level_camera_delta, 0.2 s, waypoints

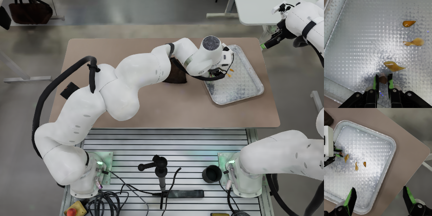R 494 738 680, -30 90 32, 74 0 67, 87. L 275 947 648, 24 94 23, 69 0 -72, 19. Camera 971, -1 91 42, 100 1 0

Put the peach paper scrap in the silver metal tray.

R500500500 L500500500500500500520
